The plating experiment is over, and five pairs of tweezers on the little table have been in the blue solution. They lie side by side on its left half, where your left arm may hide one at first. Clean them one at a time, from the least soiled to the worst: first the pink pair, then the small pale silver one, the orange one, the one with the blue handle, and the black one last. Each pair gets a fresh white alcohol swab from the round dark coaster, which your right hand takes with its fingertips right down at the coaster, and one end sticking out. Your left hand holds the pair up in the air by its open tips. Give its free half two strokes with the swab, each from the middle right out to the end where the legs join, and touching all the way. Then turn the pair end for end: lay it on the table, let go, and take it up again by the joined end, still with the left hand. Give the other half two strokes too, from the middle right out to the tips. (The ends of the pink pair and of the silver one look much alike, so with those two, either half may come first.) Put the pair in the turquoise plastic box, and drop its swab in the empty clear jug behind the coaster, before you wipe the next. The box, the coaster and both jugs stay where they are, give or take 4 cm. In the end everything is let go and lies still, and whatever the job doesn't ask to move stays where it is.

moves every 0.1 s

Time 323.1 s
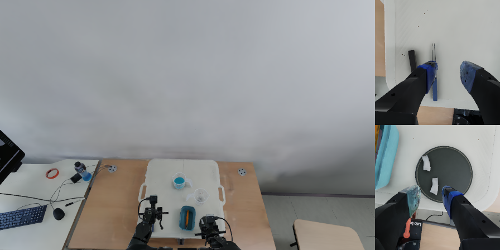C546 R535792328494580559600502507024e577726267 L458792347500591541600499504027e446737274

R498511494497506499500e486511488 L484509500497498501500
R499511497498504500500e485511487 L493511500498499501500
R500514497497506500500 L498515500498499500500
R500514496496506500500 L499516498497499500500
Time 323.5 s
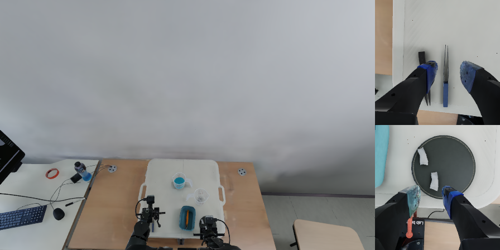C546 R535796327499583556600501500024e572730264 L454796348497592538600500507027e445737276

R499510499498505499500 L500513498497499500500
R500508500499504499500e485509490 L500510499
R499508500499503500500e484509488 L501509499498500500500
R499509496497504501500 L501508499
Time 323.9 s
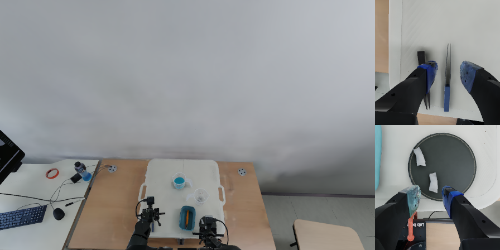C546 R535799327503583555600501494024e567733262 L454800347497593536600501508027e447737277

R500509496497503500500 L501508500
R500507499499503499500 L501508499499500499500
R500505500e485506490 L501506498
R499503500e487505490 L501503499
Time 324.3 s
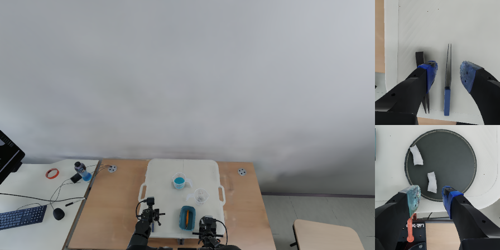C546 R535801328505583555600499492024e564734261 L454803347497594535600500508027e447738278

R499503496
R499503496
R499502498
R499501498
R499501499
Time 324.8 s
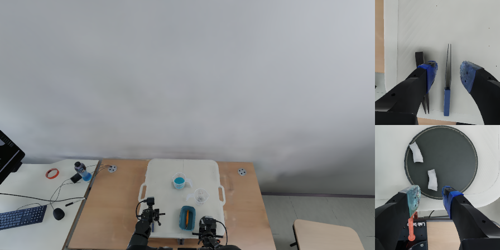C546 R535801327505584554600500491024e563735260 L454803347497594535600500508027e447738278

R499501499
hold
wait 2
R500505500500499500500 L500505500499499501500
R500509501 L500509500
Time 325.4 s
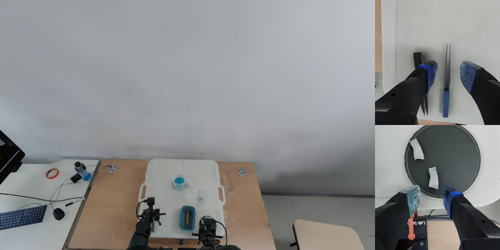C546 R535803326505585553600500492024e562735260 L454804347497594534600500509027e448738279

R501509501500498500500 L501510499
R500508501 L499508498
R501505503e489503495 L499506499
R500505503e487504494 L499507499
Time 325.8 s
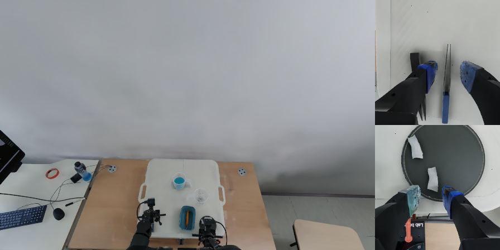C546 R535806327503584554600499495024e560736259 L454807347497594534600500509027e449738280

R500506501 L500507500
R501508497 L500507499
R501504500 L499503500
hold
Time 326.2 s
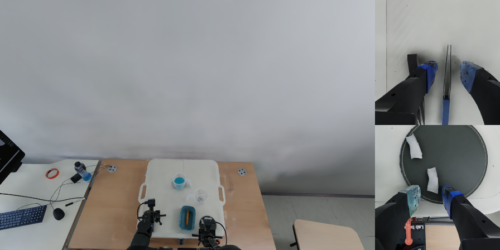C546 R535807327504584554600500494024e558737259 L454809347497594534600500510027e450738280

hold
hold
hold
R501501499499500500476 L499501500500500500473
R500501499499500500476 L499502500500500500473
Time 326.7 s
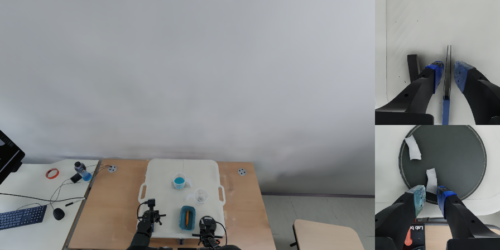C546 R535807327504584554600500494012e558737259 L454809347497594534600500509011e450738280

R500501499499500500488 L500502500500500500487
R500501499499500500489 L500502499500500500491
R498492499500498501489 L503491498500501499491
R496482500502496501490 L506481498499502497491
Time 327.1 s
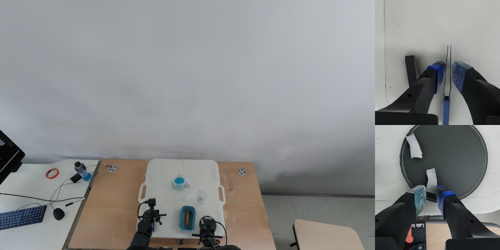C546 R535806327502585553600501495011e559736258 L456807347499594534600499507009e449738280

R493477503507490503490e509494488 L515475500499505493491
R491478505509486504490e510493488 L522475500499507490491
R496484503507490503490 L520481500499506492491
R492480506509489503490 L521482500499507491491
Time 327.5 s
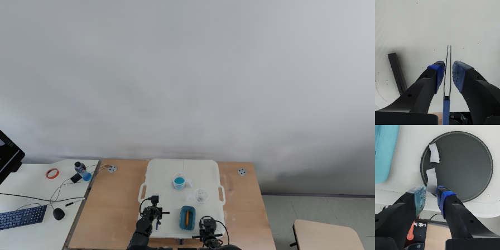C546 R531800327489580559599506511011e563734255 L465798347513594531599487498009e448738280

R486475507511485504490 L528479499498509487491
R485475506511483505490 L530476502498510487491
R486478505510484505490 L528475504499509488491
R492485504507490503490 L518483504500506492491
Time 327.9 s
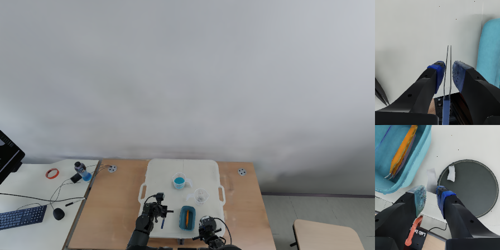C546 R526792329472571564594509532011e568731255 L476790347532591524595470486009e448737282

R491485504508489503490 L520484503499506491491
R487481504510486505490 L526481501498508488491
R491484504507489503490 L520484503499506491491
R491484505507489503490 L519484502499506492491
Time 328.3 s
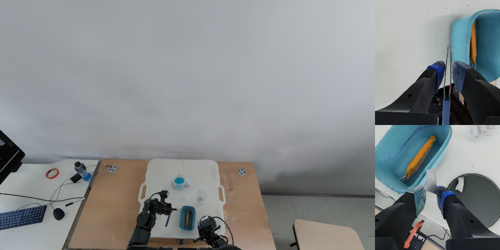C546 R522787329458564564588511547011e571729256 L485784346546587518588458478009e449737285

R487480506510486505490 L526480501498508489491
R490484506508490504490 L521484503499506491491
R491485505508489503490 L520484503499506491491e496495513
R488481505510486504490 L525481500497508489491e496493516
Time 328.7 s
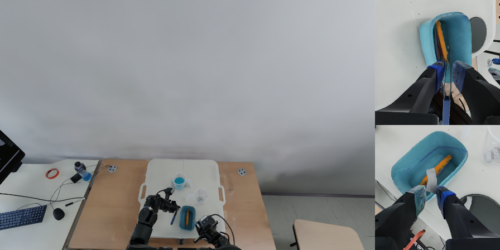C546 R517781330443554562578511562011e574728258 L495776347561579510578444471009e451736289

R492485505508490502490 L517487501498506493491
R490483505508489503490 L520485501498507492491
R485478505510484505490 L529480499497510488491
R485475507512483505490 L521485502499506491491e499493513
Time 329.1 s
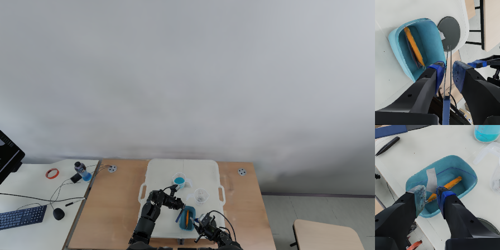C546 R513775331429544555564507577011e576727262 L505769347572570501565433464009e452734294

R485476507512483505490 L505496502e490494507
R484475507509487504490 L495504499
R485475508506492502490
R484475505505494502490
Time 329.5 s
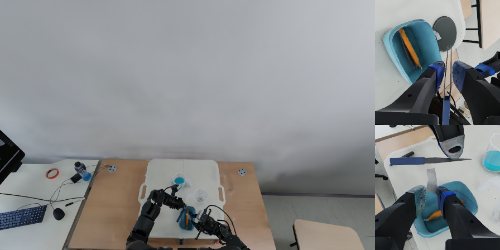C546 R507767333420536547551502586011e576727267 L505769346572570499565433464009e450733296

R488482503504496502490
R490494503503498501490 Le492496503
R490503504 Le492496503
R491503504 L498501500
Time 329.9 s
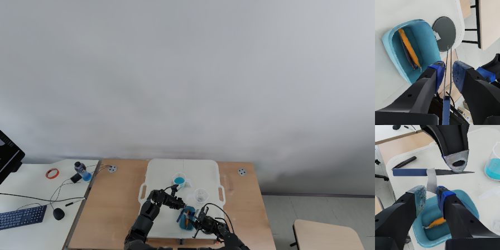C546 R504766334418535546549501587011e575728269 L505769346572569500565433464009e448732296

R493502504
R494502504
R493503503e498501507
R495500502e501499507
